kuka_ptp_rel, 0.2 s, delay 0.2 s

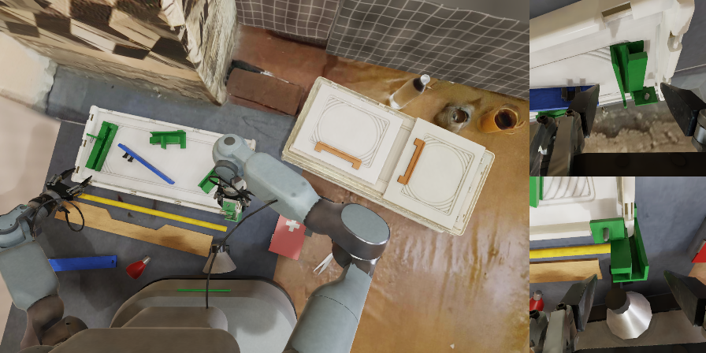R joints -17 62 -49 79 167 -29 84, 284 -75 155, -48 10 -87, -22 -97 2, 69. L joints 67 -75 -70 -67 -150 2 -60, 408 477 90, 65 -23 -72, 43 89 11, 63. Camera 303 -199 1137, 9 2 -100, 0 -100 -2

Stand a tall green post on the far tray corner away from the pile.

R: GRIP(69.1)
L: PTP_REL {A1 -0.66, A2 0.44, A3 -1.22, A4 1.93, A5 -1.40, A6 -0.92, A7 -1.04}
L: GRIP(61.0)
